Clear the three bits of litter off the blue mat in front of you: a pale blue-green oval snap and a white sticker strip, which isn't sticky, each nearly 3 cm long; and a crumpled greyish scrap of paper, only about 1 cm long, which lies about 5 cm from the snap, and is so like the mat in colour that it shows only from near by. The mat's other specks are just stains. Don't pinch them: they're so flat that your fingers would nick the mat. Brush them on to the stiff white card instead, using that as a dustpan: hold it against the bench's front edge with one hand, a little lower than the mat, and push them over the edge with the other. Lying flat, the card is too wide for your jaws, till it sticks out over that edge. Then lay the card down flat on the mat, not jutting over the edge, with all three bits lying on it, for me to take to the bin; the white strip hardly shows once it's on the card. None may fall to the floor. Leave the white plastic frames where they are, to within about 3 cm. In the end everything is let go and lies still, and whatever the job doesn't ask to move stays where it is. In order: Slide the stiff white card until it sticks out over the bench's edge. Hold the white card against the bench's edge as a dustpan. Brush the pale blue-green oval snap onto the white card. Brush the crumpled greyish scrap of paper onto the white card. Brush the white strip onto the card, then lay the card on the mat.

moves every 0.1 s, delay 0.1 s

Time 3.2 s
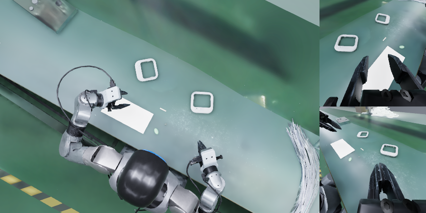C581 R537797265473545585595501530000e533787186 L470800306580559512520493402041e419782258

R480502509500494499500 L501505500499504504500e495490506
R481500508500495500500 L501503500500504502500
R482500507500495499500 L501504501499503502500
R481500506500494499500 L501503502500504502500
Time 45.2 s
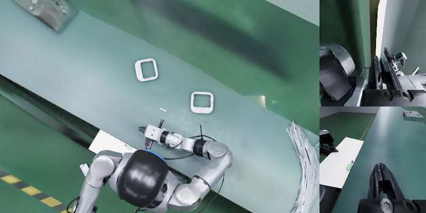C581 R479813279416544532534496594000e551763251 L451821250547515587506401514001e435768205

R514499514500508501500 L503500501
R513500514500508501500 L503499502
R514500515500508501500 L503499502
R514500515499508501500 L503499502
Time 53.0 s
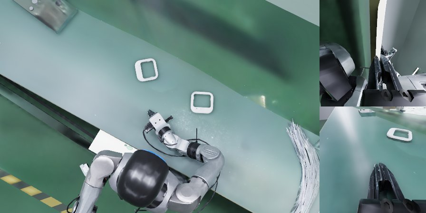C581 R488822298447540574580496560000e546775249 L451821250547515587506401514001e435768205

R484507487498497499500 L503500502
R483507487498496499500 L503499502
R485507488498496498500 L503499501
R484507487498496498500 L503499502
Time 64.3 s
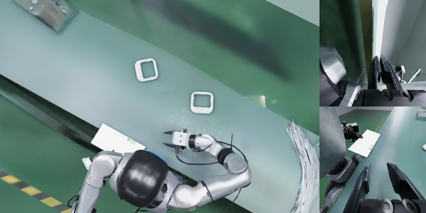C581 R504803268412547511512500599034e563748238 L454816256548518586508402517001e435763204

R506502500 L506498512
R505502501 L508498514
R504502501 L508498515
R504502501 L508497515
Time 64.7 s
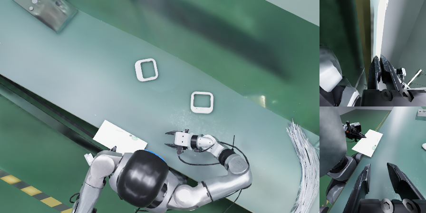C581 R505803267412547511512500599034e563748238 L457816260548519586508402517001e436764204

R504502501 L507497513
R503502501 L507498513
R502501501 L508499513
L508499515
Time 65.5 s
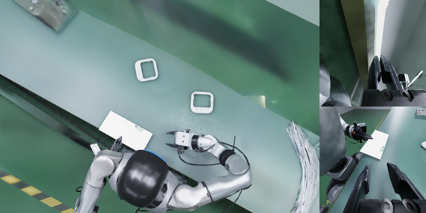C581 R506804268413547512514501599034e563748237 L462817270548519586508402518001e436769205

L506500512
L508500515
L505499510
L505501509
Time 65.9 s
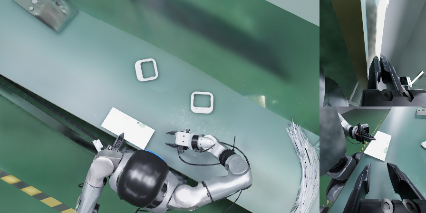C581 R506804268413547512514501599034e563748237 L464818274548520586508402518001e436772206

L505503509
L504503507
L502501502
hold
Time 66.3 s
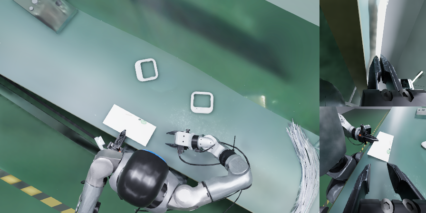C581 R506804268413547512514501599034e563748237 L465819277548518586508402516001e437774208

hold
L501500500499500500514
L501500500499500500510
L501498500500500500506
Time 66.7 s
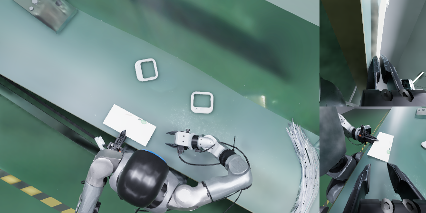C581 R506804268413547512514501599034e563748237 L465819277548518586508402517006e437774208

hold
hold
hold
L499501500495500503508
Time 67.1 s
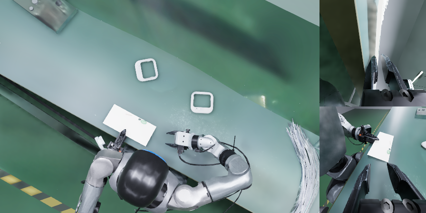C581 R506804268413547512514501599034e563748237 L466818277547518586508402517009e437774207

L500500500489500506509
L500500500486500507506
L501499501485500508500
L498498497491500505500
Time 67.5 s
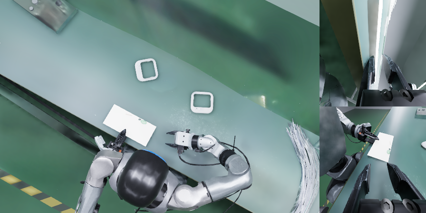C581 R506804268413547512514501599034e563748237 L465819276545533583514405529016e437771206

L496497492496500502500
L495497490
L495497489
L494498489
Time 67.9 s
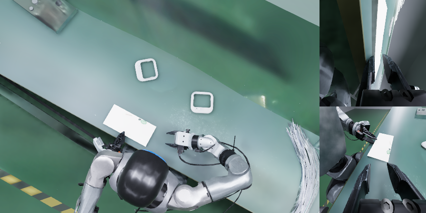C581 R506804268413547512514501599034e563748237 L464819273544540580518409536017e437767204

L495498489
L495498490
L495498491
L495498491
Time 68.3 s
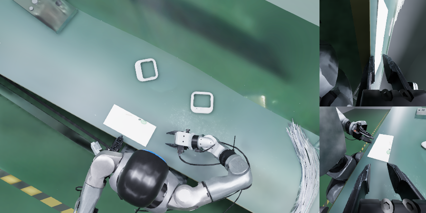C581 R506804268413547512514501599034e563748237 L461819269544540581517408536017e437764203

L495499492
L496496493502501500517e504496497
L497494495502501500517e504495497
L497493496501501500510
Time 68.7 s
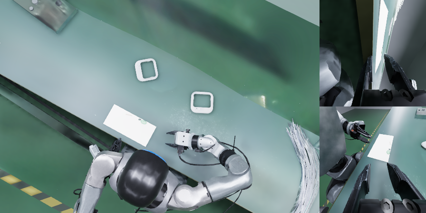C581 R506804268413547512514501599034e563748237 L460819266544540581517408536028e437762203

L498491498
L498490499
L498491500
L498491500
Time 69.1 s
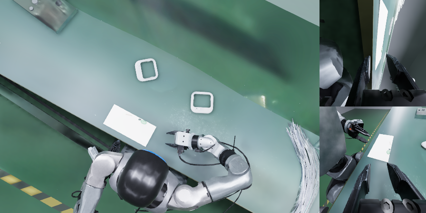C581 R506804268413547512514501599034e563748237 L459818264544541580517409537033e438760202

L498491501
L498491500
L498491500
L498492500
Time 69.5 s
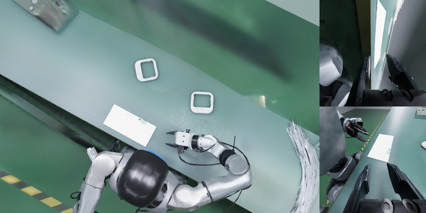C581 R506804268413547512514501599034e563748237 L459816263544541580517409537033e438758202

L498492500
L498491500
L498491500
L498492500
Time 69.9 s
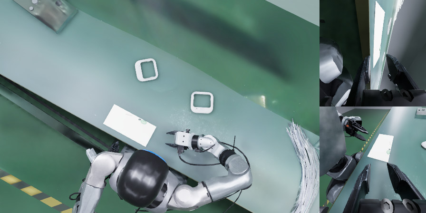C581 R506804268413547512514501599034e563748237 L458815262544541580517409537033e438756202

L499494501
L499495502
L499496502
L499496502
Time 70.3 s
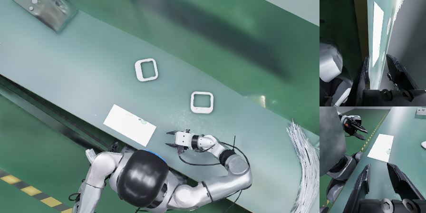C581 R506804268413547512514501599034e563748237 L458814262544540580517408537033e438755201

L499496502
L499497502
L500498501
hold
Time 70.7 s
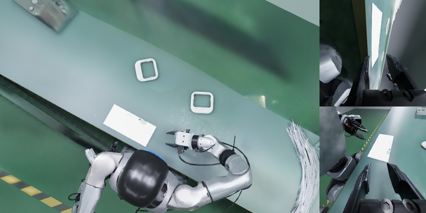C581 R506804268413547512514501599034e563748237 L458813263545539581517408535033e438755202

hold
hold
hold
hold
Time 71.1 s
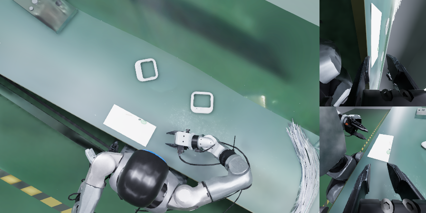C581 R506804268413547512514501599034e563748237 L458813263545539581517408535033e438755202

hold
hold
hold
hold
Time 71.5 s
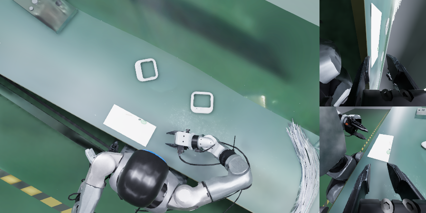C581 R506804268413547512514501599034e563748237 L458813263545539581517408535033e438755202

hold
hold
hold
hold
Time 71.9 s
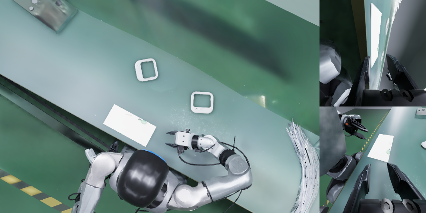C581 R506804268413547512514501599034e563748237 L458813263545539581517408535033e438755202

done
